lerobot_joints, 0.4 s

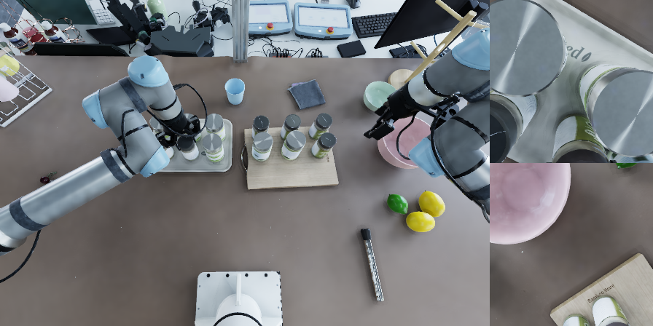R joints 61 -75 108 -88 129 167, 535 -404 211, 7 11 -99, -84 54 0, 88. L joints -44 -131 -84 -93 -128 -85, 531 178 96, -12 -7 -99, 49 -87 0, 57. Camera 197 -10 814, 34 -2 -94, -1 -100 1
{"right_j1.pos": 60.7, "right_j2.pos": -74.9, "right_j3.pos": 108.2, "right_j4.pos": -87.6, "right_j5.pos": 129.2, "right_j6.pos": 167.3, "right_grip.pos": 100, "left_j1.pos": -44.5, "left_j2.pos": -130.7, "left_j3.pos": -83.7, "left_j4.pos": -92.8, "left_j5.pos": -127.5, "left_j6.pos": -85.4, "left_grip.pos": 64}

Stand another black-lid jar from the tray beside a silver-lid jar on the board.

{"right_j1.pos": 60.5, "right_j2.pos": -75.1, "right_j3.pos": 108.5, "right_j4.pos": -87.4, "right_j5.pos": 128.8, "right_j6.pos": 169.6, "right_grip.pos": 100, "left_j1.pos": -44.4, "left_j2.pos": -130.7, "left_j3.pos": -83.8, "left_j4.pos": -92.5, "left_j5.pos": -127.1, "left_j6.pos": -85.4, "left_grip.pos": 19}
